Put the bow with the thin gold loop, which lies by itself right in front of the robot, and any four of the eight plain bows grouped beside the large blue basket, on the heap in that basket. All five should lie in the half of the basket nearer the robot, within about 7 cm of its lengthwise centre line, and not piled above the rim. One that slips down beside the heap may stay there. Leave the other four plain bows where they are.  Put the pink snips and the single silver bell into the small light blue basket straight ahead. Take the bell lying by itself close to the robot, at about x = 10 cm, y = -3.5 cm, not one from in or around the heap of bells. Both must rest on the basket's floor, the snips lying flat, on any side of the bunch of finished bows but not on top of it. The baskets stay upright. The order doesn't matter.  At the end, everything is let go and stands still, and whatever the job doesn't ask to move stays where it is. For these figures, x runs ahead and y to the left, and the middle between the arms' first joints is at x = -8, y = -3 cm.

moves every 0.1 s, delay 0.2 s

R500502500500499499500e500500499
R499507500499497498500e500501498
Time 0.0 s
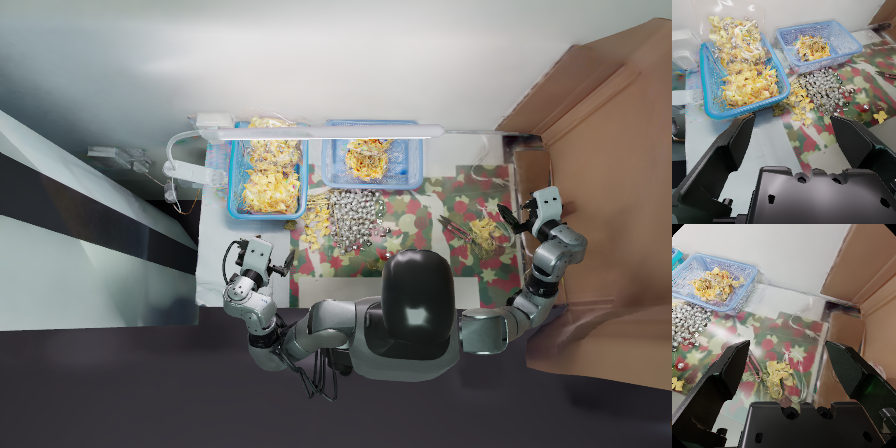C577 R605734316471561574595507532082e605727252 L466735290535558573592496460082e465733228

R497515499497493496500e500502496
R495522498496490493500e500502494
R493528497495486492500e500503491
R490533496495483492500e500503490
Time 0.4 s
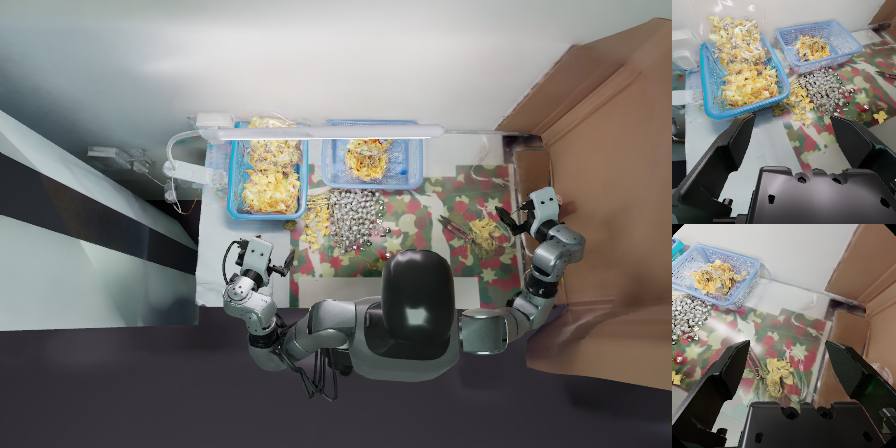C577 R604738315468565569592504538082e605728250 L466735290535558573592496460082e465733228

R487536494495481493500e500503489
R484538491496480494500e499503487
R482538488498480495500e499503486
R481536486499480497500e499503486
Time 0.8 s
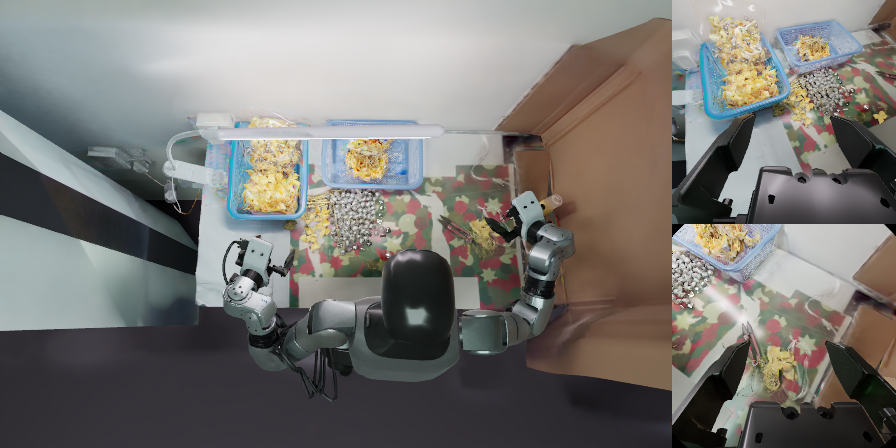C577 R600751312460572557582501557082e605729246 L466735290535558573592496460082e465733228

R480533485500481500500e499503487
R480528485501483501500e499502488
R482524484502486502500e499502488
R484519486502489503500e499501489
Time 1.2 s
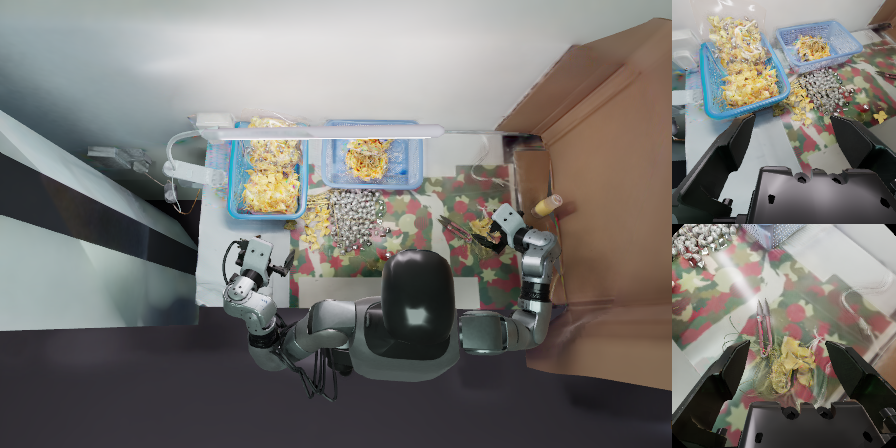C577 R593764306450574544567501574082e605730241 L466735290535558573592496460082e465733228

R487513489502492503500e499501492
R491507494502495503500e499500495
R496502498502498502500e500500497
hold
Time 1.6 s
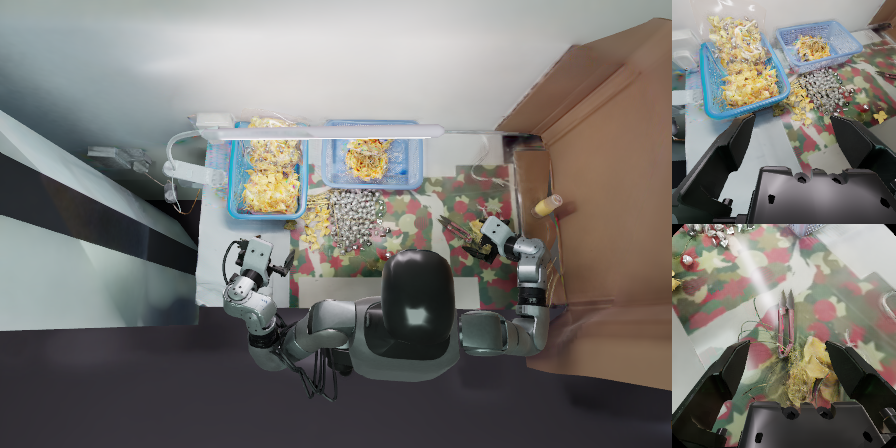C577 R589770302444573539559502581082e604730239 L466735290535558573592496460082e465733228

hold
hold
hold
R499500502501501500460
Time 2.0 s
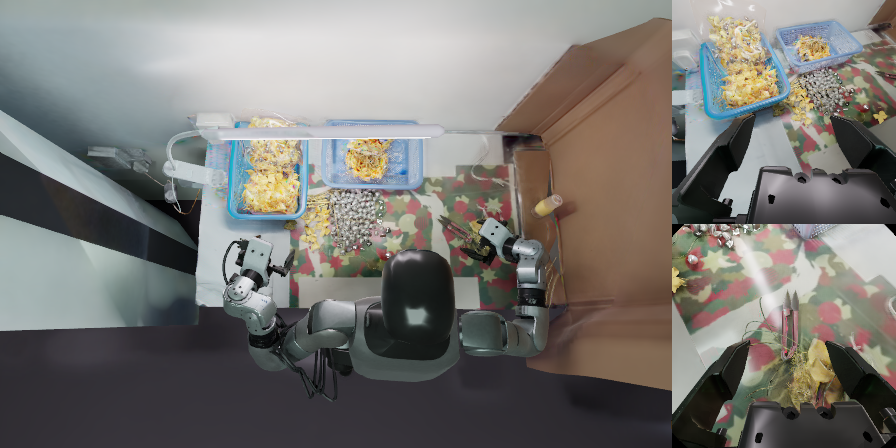C577 R588770301442572539557502582082e604730238 L466735290535558573592496460082e465733228

R497500504500501500460
R495501505500501500468
R494501506500502500487
R494501506
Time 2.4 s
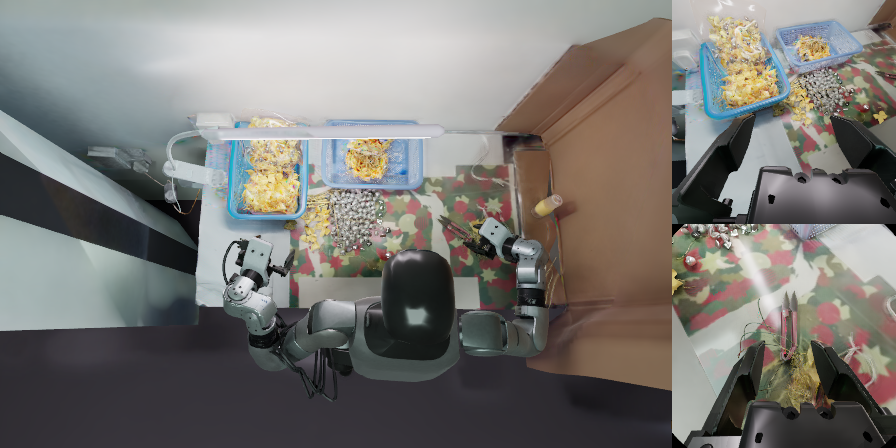C577 R588770302443571540558501581044e604730238 L466735290535558573592496460082e465733228

R494501506
R496505505
R497509504
R498515503
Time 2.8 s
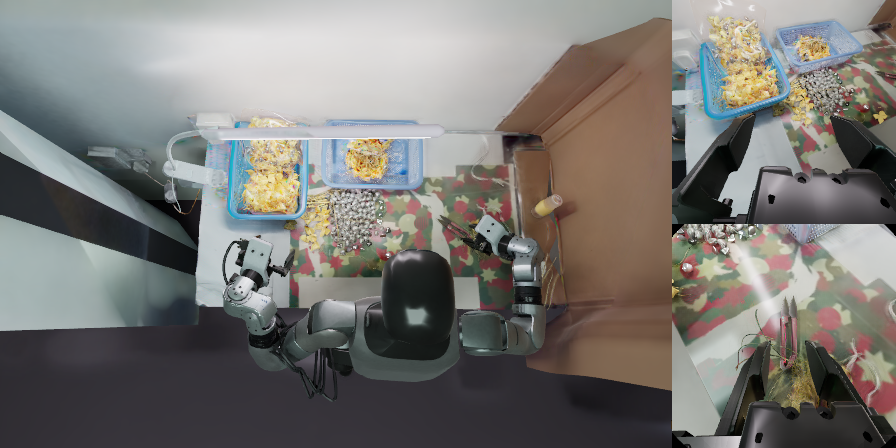C577 R586771304443571541560502580036e603731239 L466735290535558573592496460082e465733228

R498518502
R499516502
R500512502
R500506502
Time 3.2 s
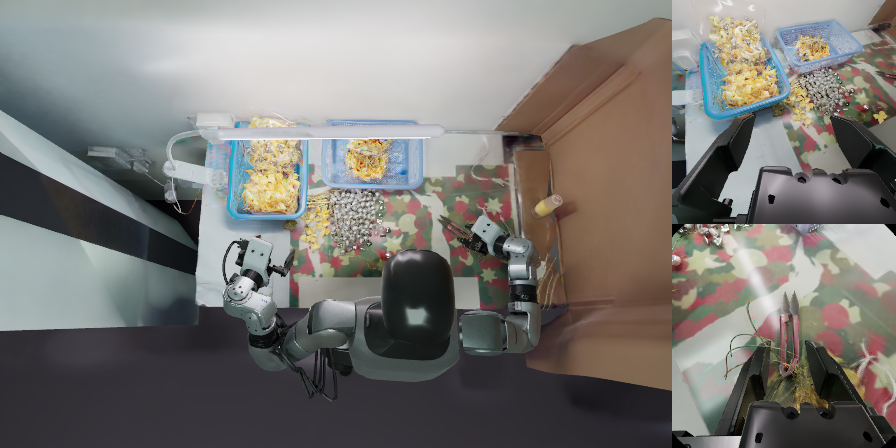C577 R585777304443571541560502580036e602733241 L466735290535558573592496460082e465733228

R499502501
R499501500500500499464
R499501500500500499465
R498501500500500500480
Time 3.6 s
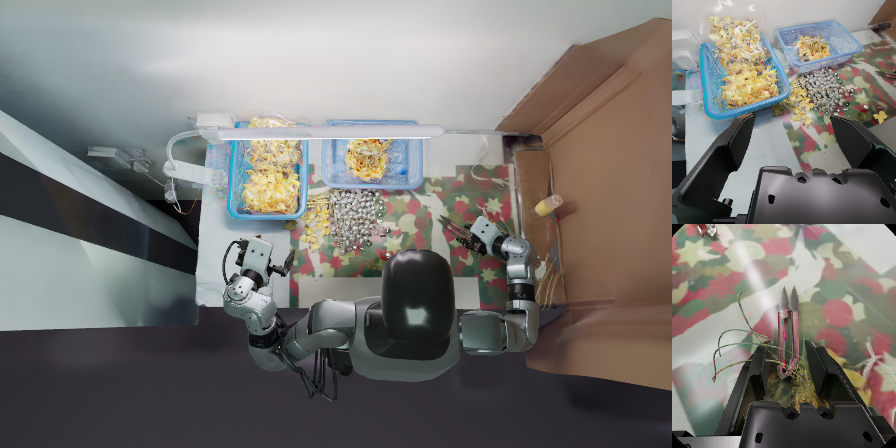C577 R585778305443571541560501580029e601733241 L466735290535558573592496460082e465733228

R499501500499500500482
R499501500499500500482
R500501499499500500482
R497495501500502500490
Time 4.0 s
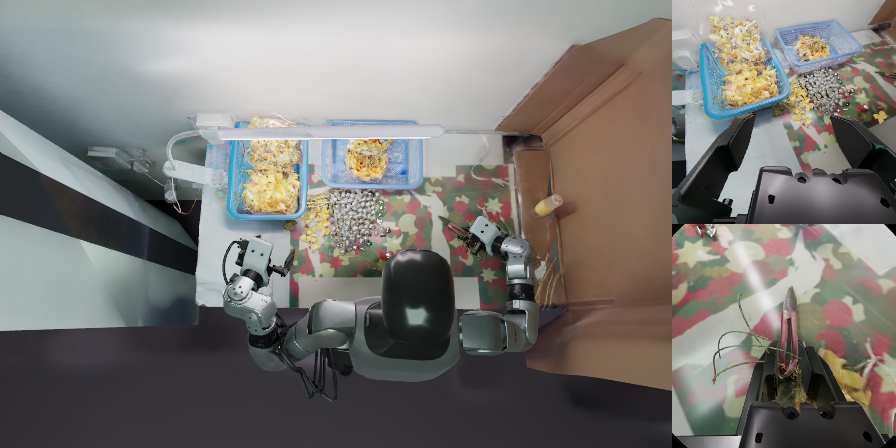C577 R585778305443571542560501580019e601734241 L466735290535558573592496460082e465733228

R494490504500503500490
R487476511500507499490
R482464519500510499490
R476454526500512499490
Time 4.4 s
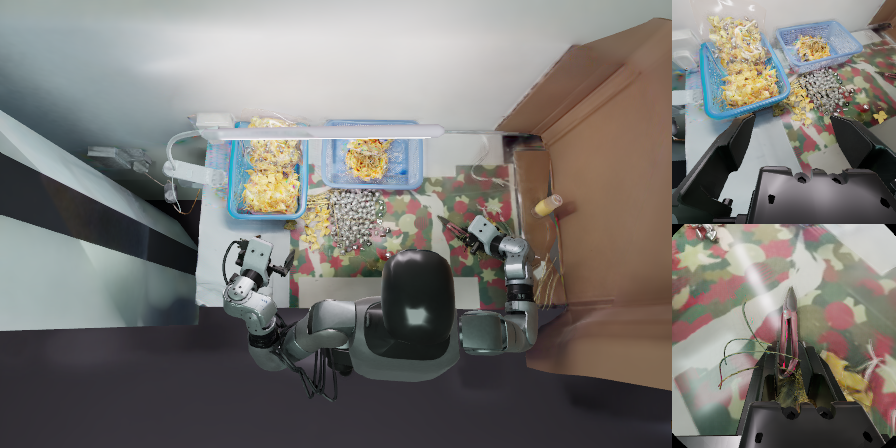C577 R583775305445573542563502578019e601733243 L466735290535558573592496460082e465733228

R474451529499514499490
R474456526497513499490
R476463522496513498490
R484475515496510498490
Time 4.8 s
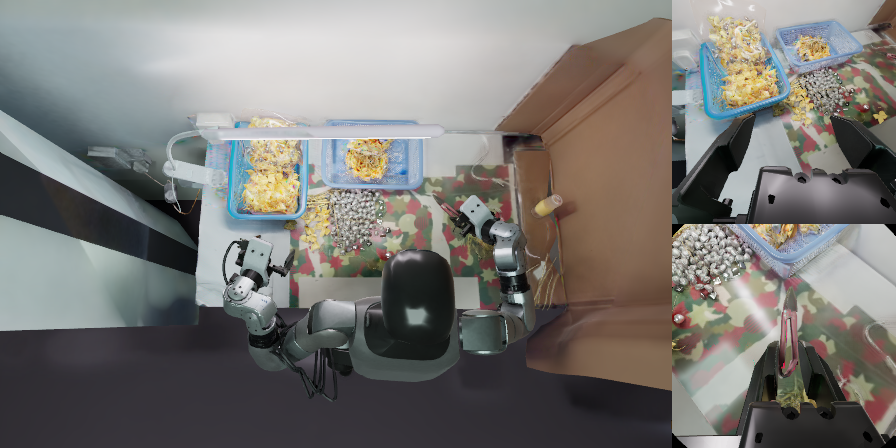C577 R574758316453573550573500568019e600732252 L466735290535558573592496460082e465733228

R490484509497507499490
R497493504498504499490
R499496503
R500497503
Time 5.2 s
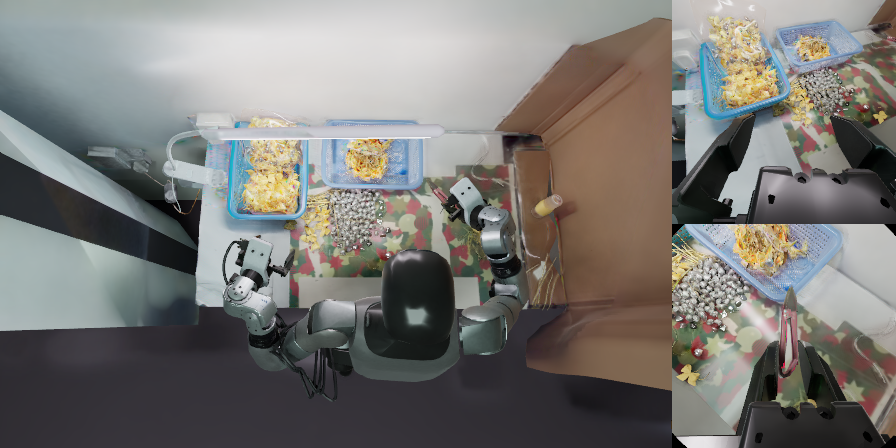C577 R569751320458575550578502562019e598730262 L466735290535558573592496460082e465733228

R500496503
R500496503
R500496503
R500497503
R500498502
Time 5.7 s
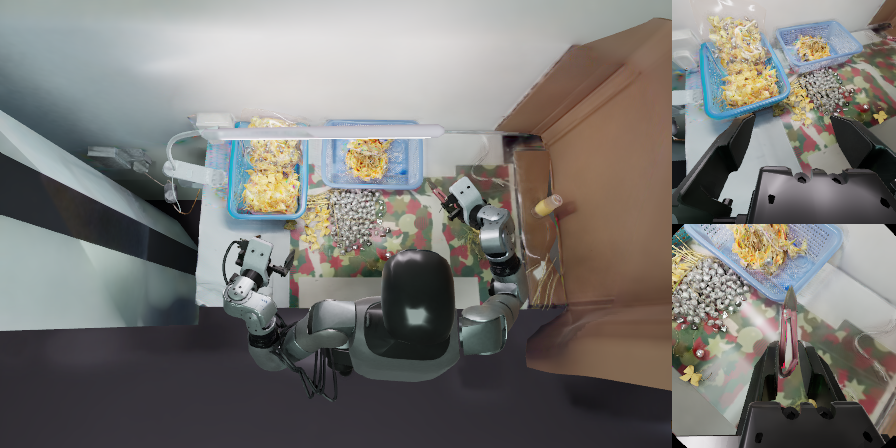C577 R569751320459576550579503561019e597730263 L466735290535558573592496460082e465733228

R500499502
hold
hold
hold
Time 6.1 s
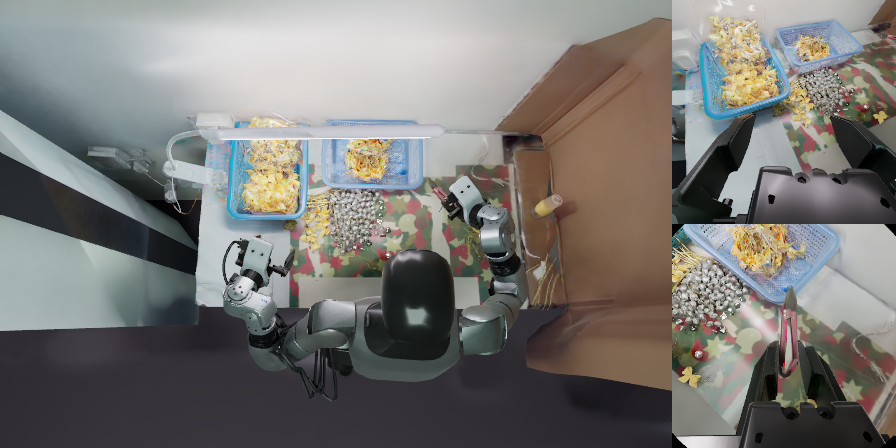C577 R569751321459576551579502561019e597730264 L466735290535558573592496460082e465733228

hold
Re499500500
R499500502501501500490e499500501
R497501505e498501502
R495502508501502501490e496501504
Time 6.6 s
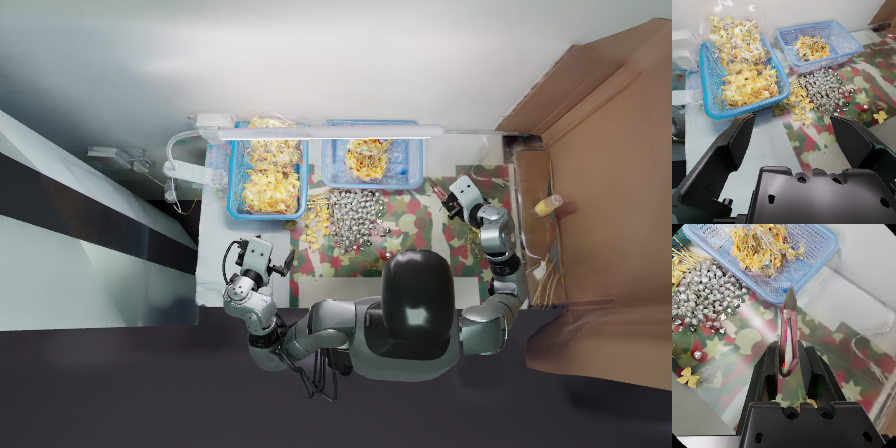C577 R569751321460575552579501561019e597730264 L466735290535558573592496460082e465733228

R493503510502502501490e495501505
R492504511502503501490e494502505
R490504513503503501490e493501506
R488504515503504501490e492501508
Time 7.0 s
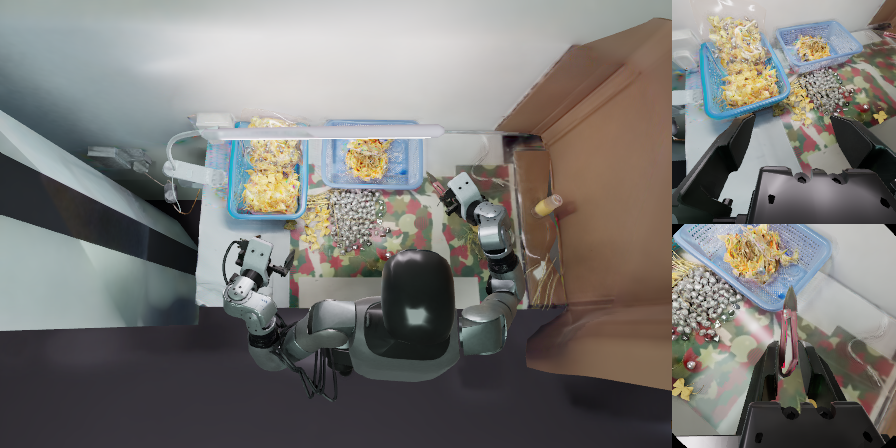C577 R568751324461574555581500558019e595730265 L466735290535558573592496460082e465733228

R486503516503504501490e491501508
R485503517503505502490e490501509
R485503517503506502490e489501508
R484503517503506503490e489501508
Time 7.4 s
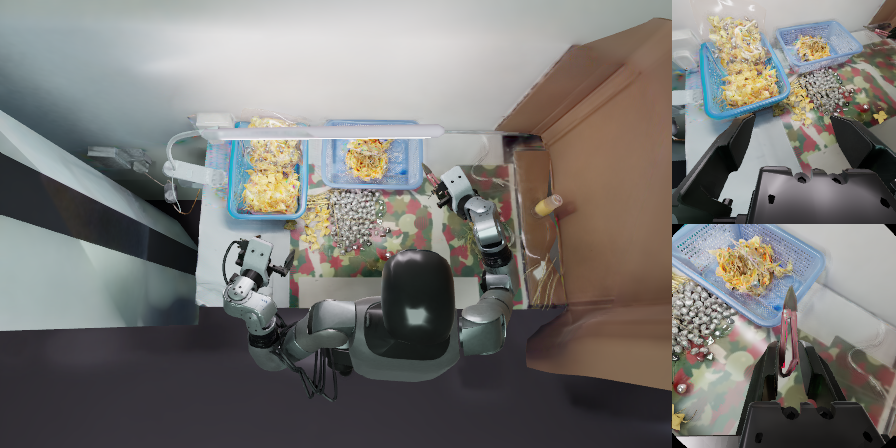C577 R564752331465571561585497552019e592731268 L466735290535558573592496460082e465733228

R482501516503507503490e488500509
R482501515503508503490e488500509
R481501513502508503490e487499509
R482501512501509503490e487499509
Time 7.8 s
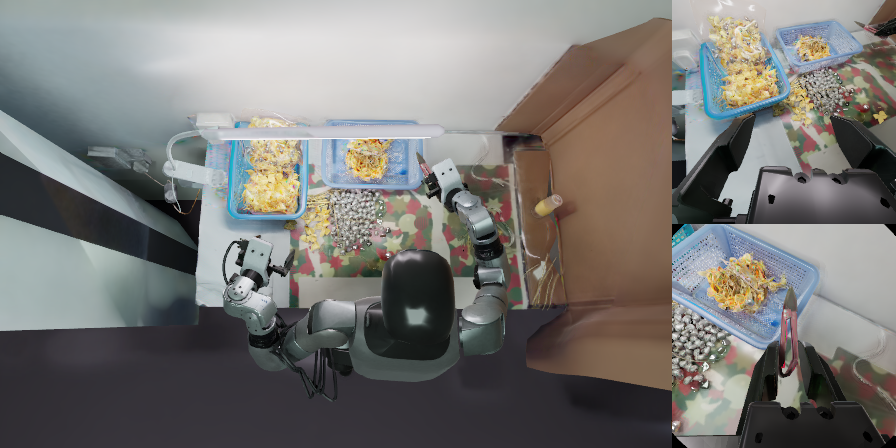C577 R558752337469567568590497543019e587731271 L466735290535558573592496460082e465733228

R483500510500509502490e486498509
R484501508499509502490e487498509
R485501506498509502490e487498508
R486502504498509502490e488498507
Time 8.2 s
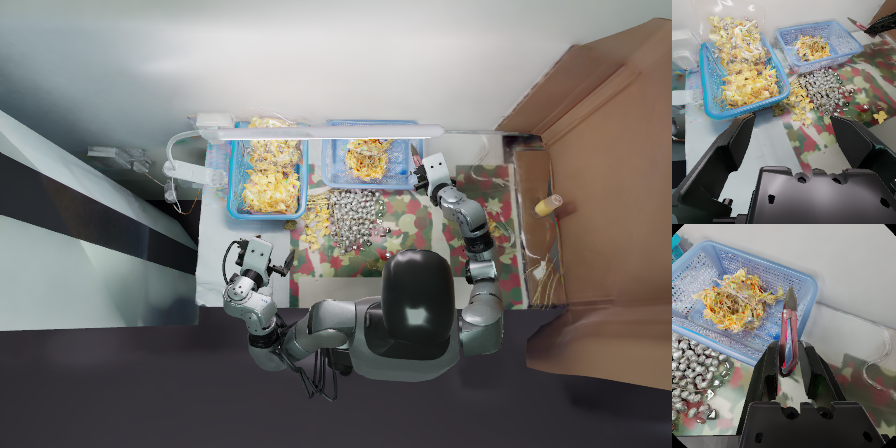C577 R554753341476566571594499533019e583730274 L466735290535558573592496460082e465733228

R486502501497508501490e488498506
R488502500497508501490e489497506
R488501499496507501490e490497506
R490501498496506500490e491497505
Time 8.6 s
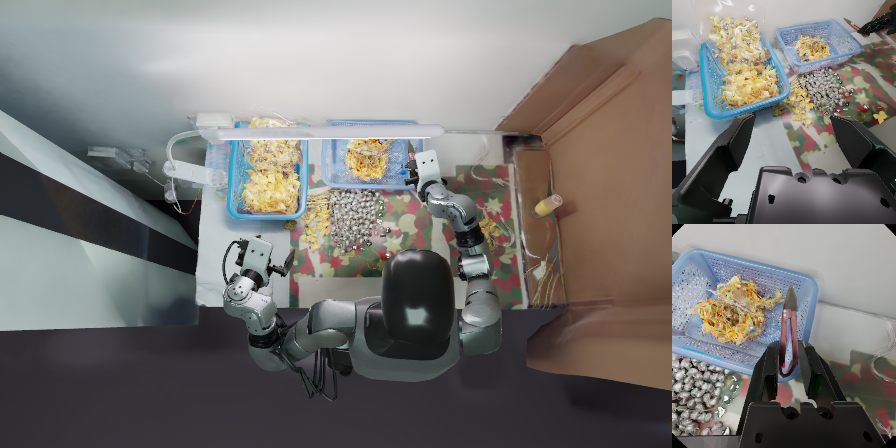C577 R550753343485568572598500520019e579730277 L466735290535558573592496460082e465733228

R490501497497505500490e492497504
R492501497497504500490e494498503
R492501497498502500490e495498502
R493500498e496499502
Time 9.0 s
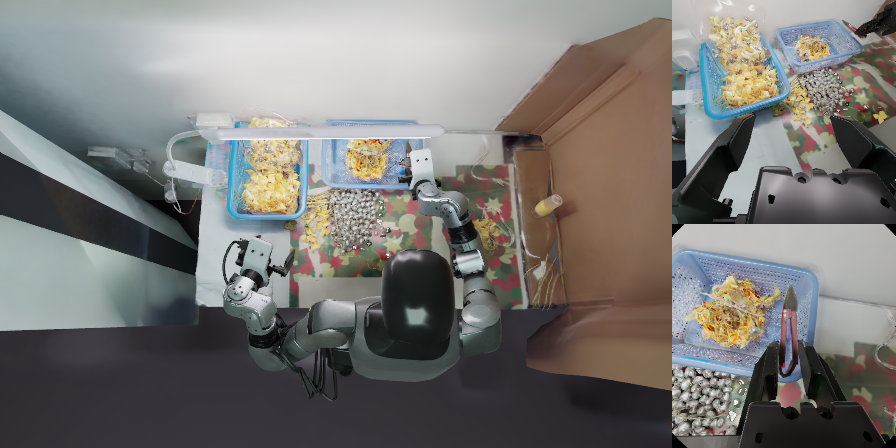C577 R548754343492571570599500512019e576729278 L466735290535558573592496460082e465733228

R494499498e498499501
R495498499
R495498499
R495498499
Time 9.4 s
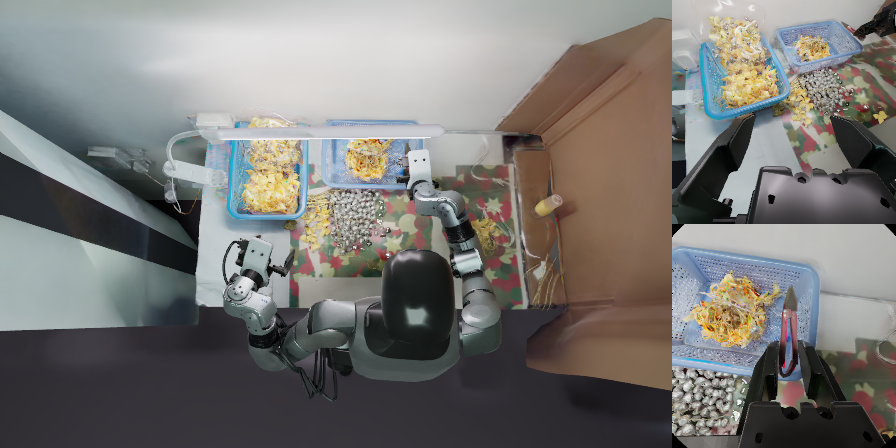C577 R548755342493571570599500510019e575729278 L466735290535558573592496460082e465733228

R496498499
R496498500
R497498500
hold
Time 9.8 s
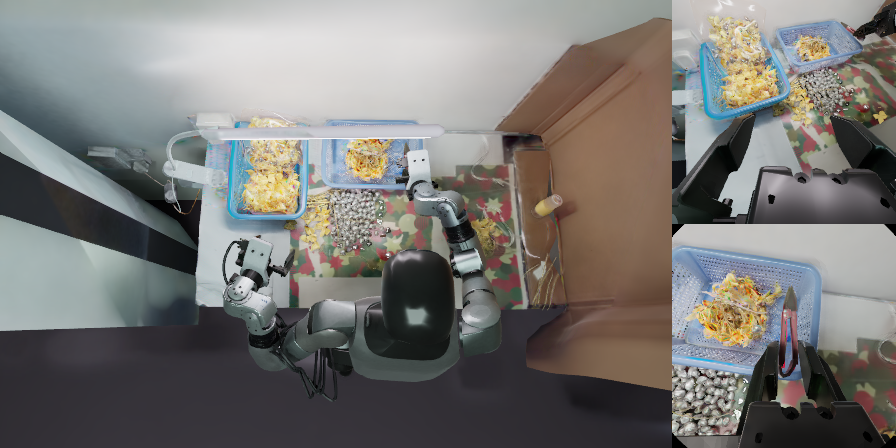C577 R547754342492571570599500511019e575729278 L466735290535558573592496460082e465733228

hold
hold
R500505502499502500490
R499510503498503500490
R499521508496506500490
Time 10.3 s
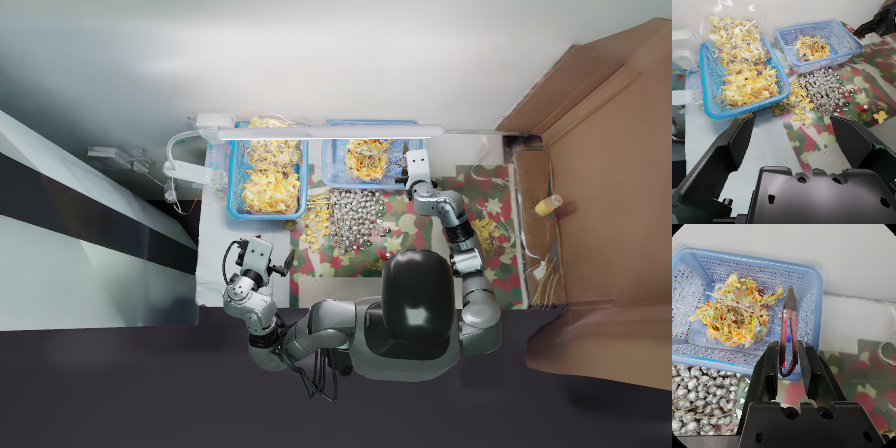C577 R546754342492571570599501512019e574728279 L466735290535558573592496460082e465733228

R498527510495507499490
R497524509496506500490
R500521507496504499490
R500519506497503500490
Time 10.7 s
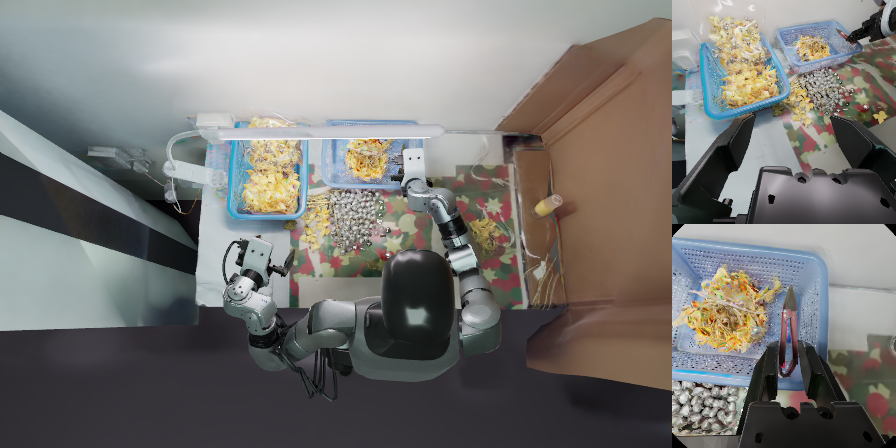C577 R545762345497575566600500504019e571727280 L466735290535558573592496460082e465733228

R499517505497502500490
R499515504497502500490
R499512503
R499510502
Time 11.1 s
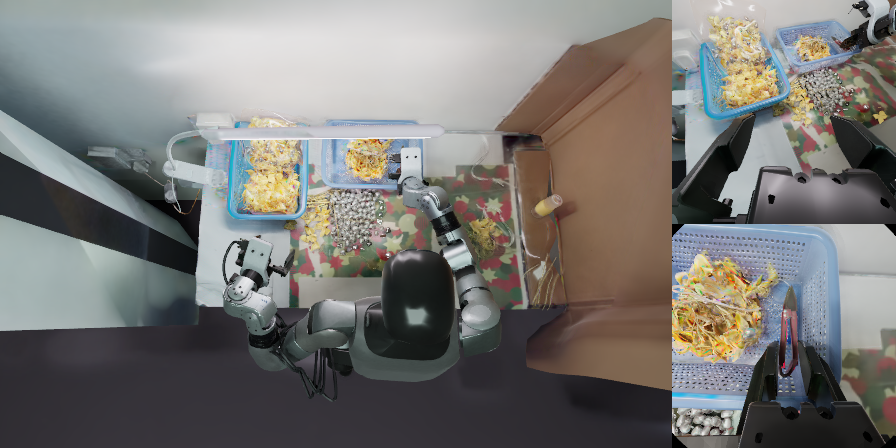C577 R545767347500578563600501500019e568726281 L466735290535558573592496460082e465733228

R499509502499500500490
R499507503498500500490
R499508503
R499508501
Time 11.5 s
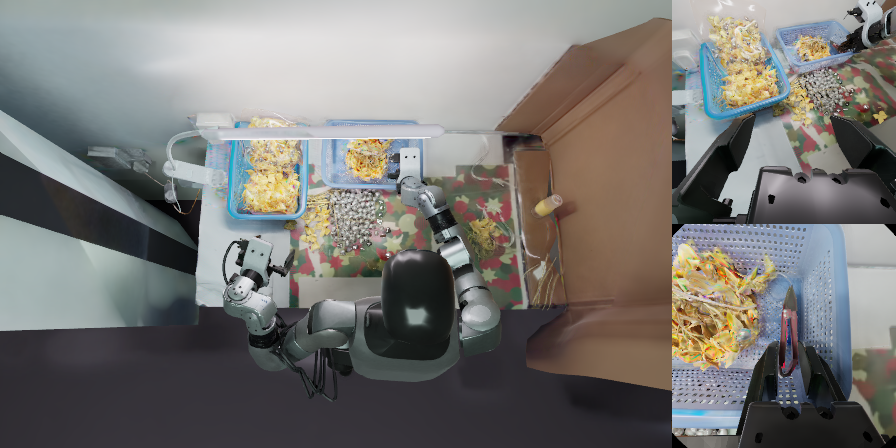C577 R545770347500579562600501498019e567725282 L466735290535558573592496460082e465733228

R499505500
R498501501
hold
hold
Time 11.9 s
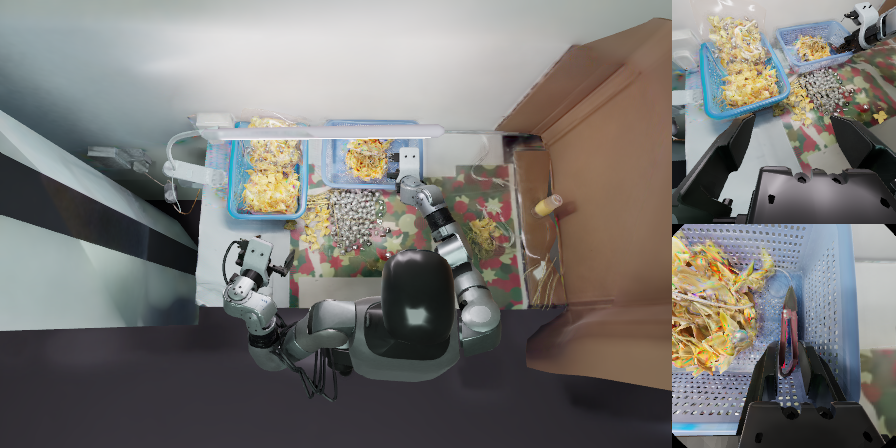C577 R546772348501580561600501498019e566724283 L466735290535558573592496460082e465733228

R498500501
hold
R499500500500500500514
R500500500500500500510
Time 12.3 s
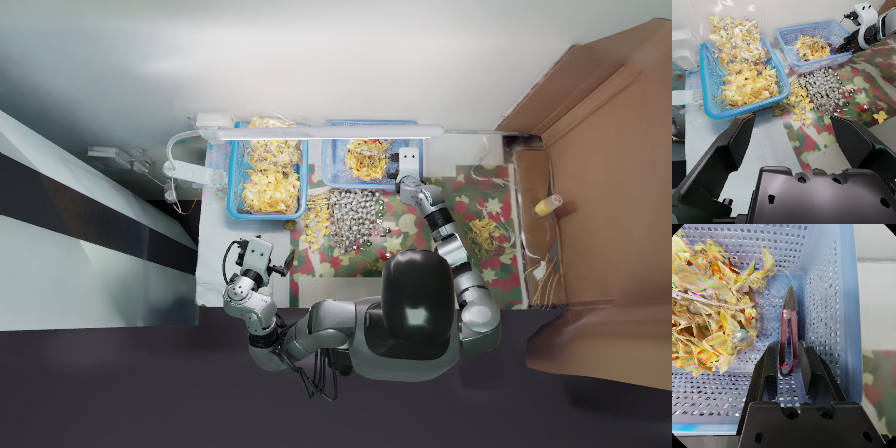C577 R545772348501579561600500499019e565724283 L466735290535558573592496460082e465733228

R500500500500500500507
hold
hold
hold
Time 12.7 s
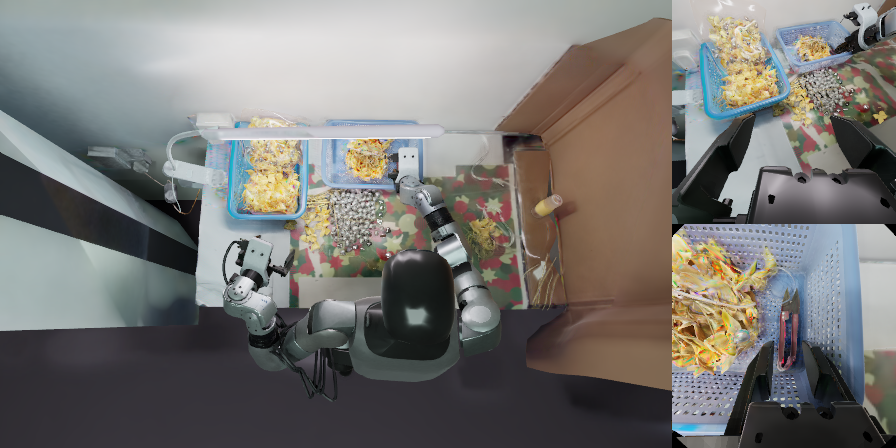C577 R545772348500579561600501499029e565723283 L466735290535558573592496460082e465733228

R500494500
R501488500501500500500
R500475498503500500500
R501466496505501500500
R501463479507495500500
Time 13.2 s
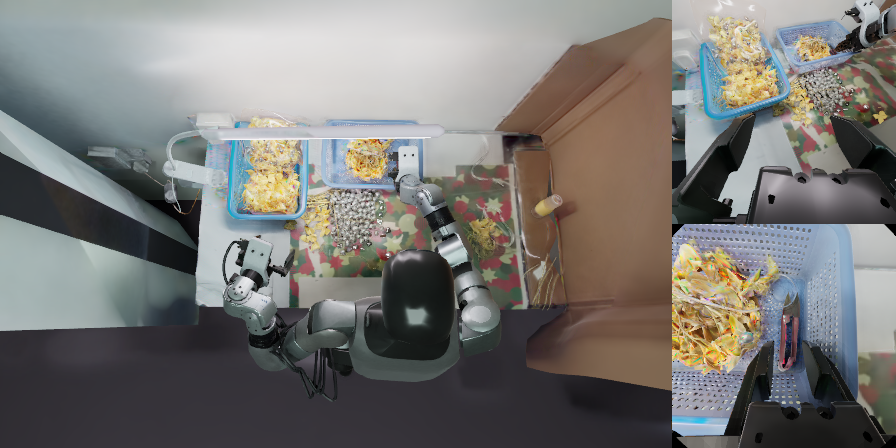C577 R545769348500578562600500500029e566724282 L466735290535558573592496460082e465733228

R501463465508490501500
R499472457507486501500
R495480458505484500500
R497491462502486499500
